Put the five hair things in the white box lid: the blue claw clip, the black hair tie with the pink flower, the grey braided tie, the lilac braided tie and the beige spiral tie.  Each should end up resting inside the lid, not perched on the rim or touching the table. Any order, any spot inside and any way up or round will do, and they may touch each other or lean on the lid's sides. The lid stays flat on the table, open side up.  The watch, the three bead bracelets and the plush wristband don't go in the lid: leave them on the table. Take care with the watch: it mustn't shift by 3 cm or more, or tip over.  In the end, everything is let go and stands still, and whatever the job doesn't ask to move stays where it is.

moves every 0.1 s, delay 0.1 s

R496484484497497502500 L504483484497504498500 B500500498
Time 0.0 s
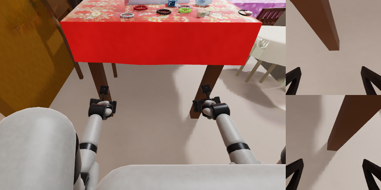C546 R589657387514565575598478501089e579605267 L446659385486567573598519502089e457605267

R492470467493493505500 L509468468494508496500
R491464460493491506500 L509462461494509495500
R495469456492492505500 L507469456492508496500
R492470456491492505500 L510469457492509496500
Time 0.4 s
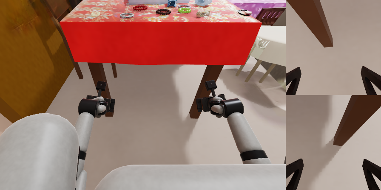C546 R585641373501571570598487513089e585605259 L449642372498573569599512490089e450604259

R491466459491491505500 L511465460492510495500
R492462464491491505500 L509461464492510495500
R492459467491491506500 L509459467492510495500
R491455472491492503500 L509456472492509497500
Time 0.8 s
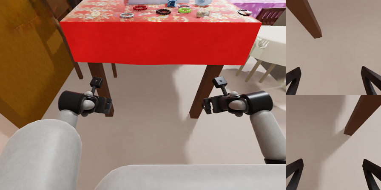C546 R582627360488578561597496524089e593602254 L453627359512578561597504477089e441601254

R492452477491493500500 L508453476491507500500
R493446485492495498500 L507446485492505502500
R502442485492493496500e543434517 L498442486492507505500e460436519
R505451490494495496500e527442511 L495454490494504505500e477446510
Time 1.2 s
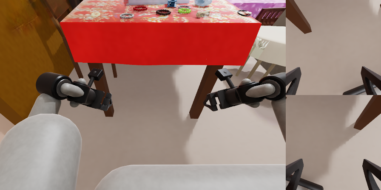C546 R576611350479585549594504535089e603591258 L459609349522585548593496464089e431590258

R508469498496501494500e507460505 L492473499498498506500
R502472496495497498500 L500476495495502501500
R499476495495497499500 L501479494495502500500
R502480500497503496500 L496481500497497504500
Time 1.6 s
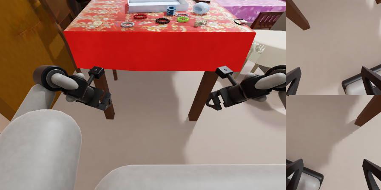C546 R577608348481587545593500538089e608585259 L457607348519587545592500462089e425584259

R501472498496498498500 L499473498496502502500
R499476496495498499500 L502476496495502501500
R504480500498501496500 L497481500497497505500
R500493498496504497500 L499494498497496503500
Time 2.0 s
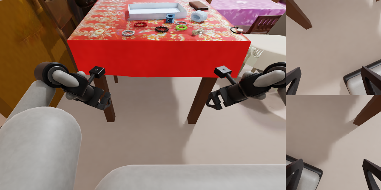C545 R577606349484589543592498538089e609578262 L457606350517589542592501461089e423577263

R498475496495498499500 L501477496495502501500
R500473498496498499500 L500476497495502501500
R503479501497502496500 L497480501498498504500
R501472498495498498500 L499472499496502502500
